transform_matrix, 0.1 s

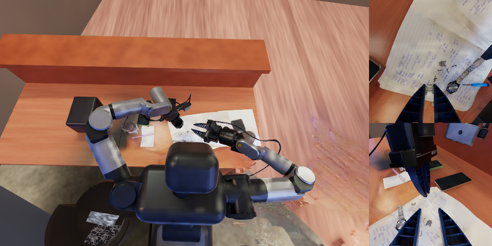R 341 -66 115, 40 85 -35, 90 -43 -1, 27. L 367 21 84, -2 -30 -95, -73 -64 22, 12. Camera -33 -3 1025, 40 -1 -91, 2 -100 1
right matrix: 0.159 0.903 0.400 0.341 0.312 -0.430 0.847 -0.066 0.937 -0.010 -0.350 0.115; gripper: 0.027
left matrix: 0.680 -0.734 -0.015 0.367 -0.702 -0.644 -0.304 0.021 0.213 0.217 -0.953 0.084; gripper: 0.012

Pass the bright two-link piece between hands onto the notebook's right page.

right matrix: 0.146 0.909 0.391 0.343 0.312 -0.417 0.854 -0.042 0.939 -0.003 -0.344 0.113
left matrix: 0.824 -0.566 -0.021 0.367 -0.539 -0.772 -0.338 0.018 0.175 0.289 -0.941 0.094; gripper: 0.000
